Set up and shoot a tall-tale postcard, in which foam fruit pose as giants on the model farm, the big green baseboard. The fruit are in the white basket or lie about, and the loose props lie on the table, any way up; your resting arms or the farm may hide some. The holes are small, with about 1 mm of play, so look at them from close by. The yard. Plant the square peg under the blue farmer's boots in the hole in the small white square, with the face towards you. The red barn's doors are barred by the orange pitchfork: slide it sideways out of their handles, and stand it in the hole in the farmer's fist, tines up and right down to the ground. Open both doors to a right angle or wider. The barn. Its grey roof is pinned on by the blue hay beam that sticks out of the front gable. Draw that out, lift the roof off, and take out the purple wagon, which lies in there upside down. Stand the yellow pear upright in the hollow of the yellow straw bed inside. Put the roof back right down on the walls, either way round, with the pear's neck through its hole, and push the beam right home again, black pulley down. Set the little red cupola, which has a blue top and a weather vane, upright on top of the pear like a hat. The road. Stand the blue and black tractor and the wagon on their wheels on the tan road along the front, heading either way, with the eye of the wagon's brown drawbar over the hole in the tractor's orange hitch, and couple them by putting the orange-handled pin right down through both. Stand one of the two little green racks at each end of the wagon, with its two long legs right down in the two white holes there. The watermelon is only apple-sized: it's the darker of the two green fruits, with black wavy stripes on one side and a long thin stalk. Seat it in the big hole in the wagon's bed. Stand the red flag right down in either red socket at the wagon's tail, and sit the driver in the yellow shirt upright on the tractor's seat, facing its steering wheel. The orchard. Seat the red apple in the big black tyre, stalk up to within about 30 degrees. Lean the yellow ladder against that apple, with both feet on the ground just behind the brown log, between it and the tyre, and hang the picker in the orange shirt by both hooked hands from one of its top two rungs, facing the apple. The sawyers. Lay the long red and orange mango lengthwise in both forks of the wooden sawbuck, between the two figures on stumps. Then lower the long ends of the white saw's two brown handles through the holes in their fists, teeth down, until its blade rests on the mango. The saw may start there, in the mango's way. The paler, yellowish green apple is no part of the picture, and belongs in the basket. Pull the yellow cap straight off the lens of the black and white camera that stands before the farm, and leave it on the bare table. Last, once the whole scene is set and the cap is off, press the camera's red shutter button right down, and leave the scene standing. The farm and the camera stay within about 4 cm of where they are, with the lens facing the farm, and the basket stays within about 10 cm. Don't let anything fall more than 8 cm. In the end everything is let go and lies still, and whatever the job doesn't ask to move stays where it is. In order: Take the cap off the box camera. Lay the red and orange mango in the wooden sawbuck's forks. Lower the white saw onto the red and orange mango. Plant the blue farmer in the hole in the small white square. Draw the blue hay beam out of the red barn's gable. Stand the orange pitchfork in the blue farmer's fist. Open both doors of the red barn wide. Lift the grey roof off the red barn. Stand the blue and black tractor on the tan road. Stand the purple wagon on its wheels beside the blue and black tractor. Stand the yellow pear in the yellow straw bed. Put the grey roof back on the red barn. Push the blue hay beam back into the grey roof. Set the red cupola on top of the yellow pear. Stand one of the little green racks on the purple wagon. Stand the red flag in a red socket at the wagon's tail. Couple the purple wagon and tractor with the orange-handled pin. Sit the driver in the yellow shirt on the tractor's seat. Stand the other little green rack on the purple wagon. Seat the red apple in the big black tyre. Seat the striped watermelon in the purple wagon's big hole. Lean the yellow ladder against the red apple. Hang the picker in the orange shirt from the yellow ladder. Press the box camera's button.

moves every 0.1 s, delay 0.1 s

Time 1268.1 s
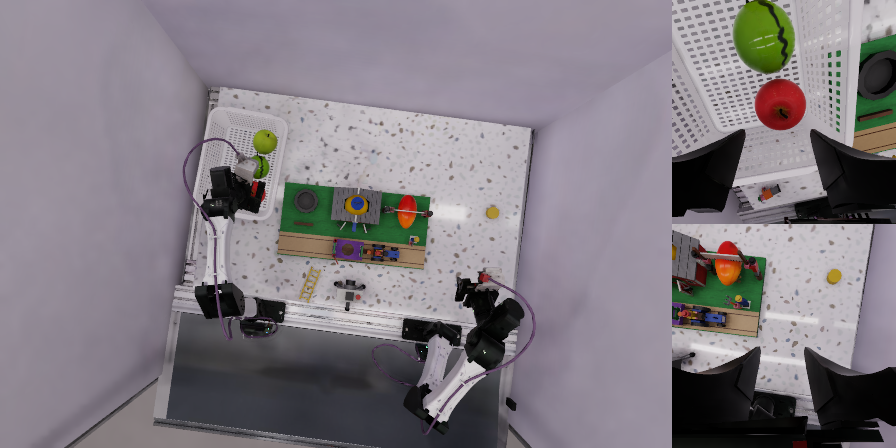C587 R600799224496567574600501504056 L430831286516591539594498466087

L502514502
L502514499
L502514497497498501500
L502514497497498501500
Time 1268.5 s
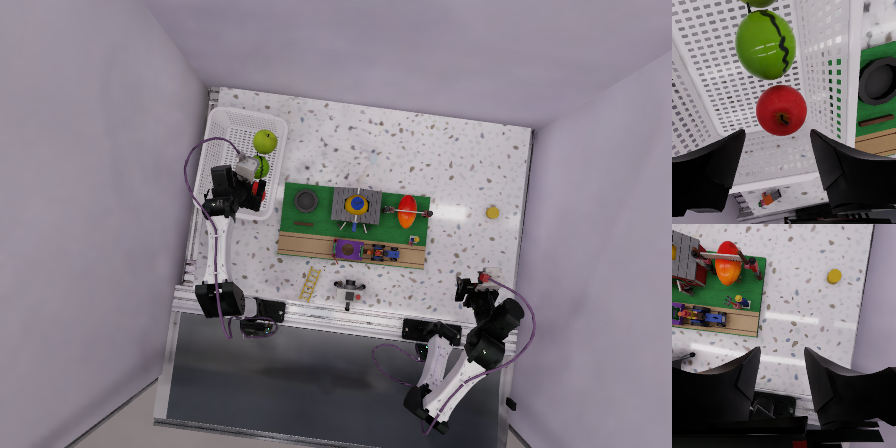C587 R600799224496567574600501504056 L430832287516590541594498466087

L502514496497498501500
L502512497497498501500
L501507498
hold
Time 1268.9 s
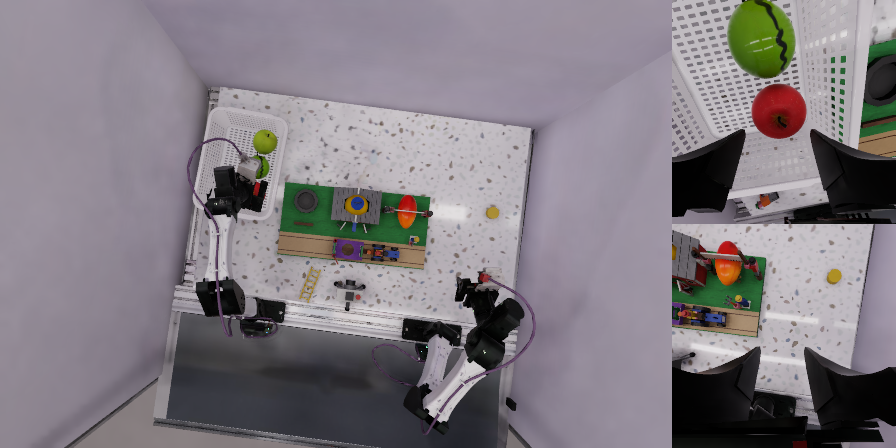C587 R600799224496567574600501504056 L431835286516591538594498467087

hold
hold
hold
hold
